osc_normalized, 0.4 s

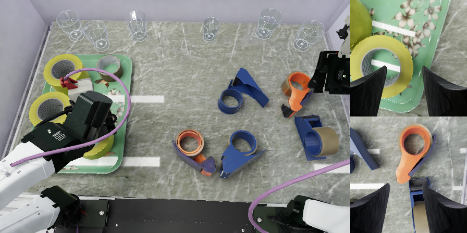R 348 -375 184, 66 2 -76, 2 -100 -1, 50. L 241 243 106, 66 20 -72, 28 -96 -1, 54. Camera -1 2 731, 40 3 -92, 3 -100 -2

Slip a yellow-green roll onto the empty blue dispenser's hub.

[0.000, 0.000, 0.000, 0.000, 0.000, 0.000, -0.15, 0.002, -0.012, -0.218, -0.005, -0.003, 0.000, -0.25]
